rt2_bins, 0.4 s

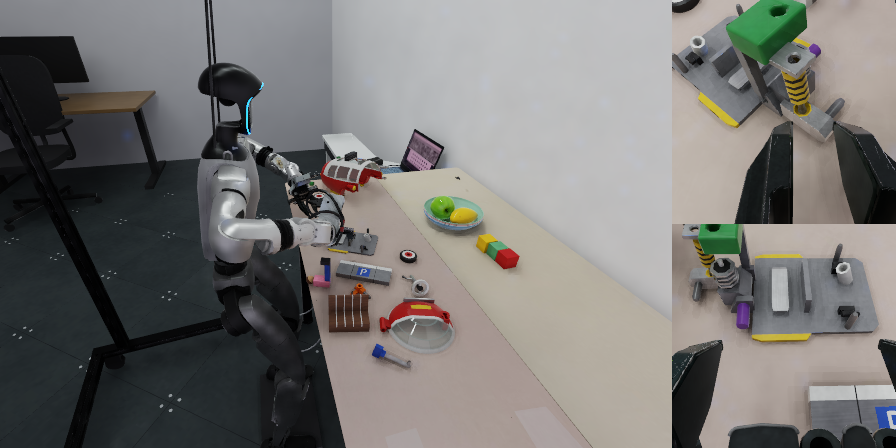R 238 -128 102, 40 73 -55, 88 -48 0, 81. L 207 63 61, 27 -84 -48, -96 -23 -14, 21. Camera 69 -845 587, 20 83 -53, 97 -23 0

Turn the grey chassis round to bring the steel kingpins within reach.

0 136 97 144 121 120 138 1 132 133 131 150 125 113 190
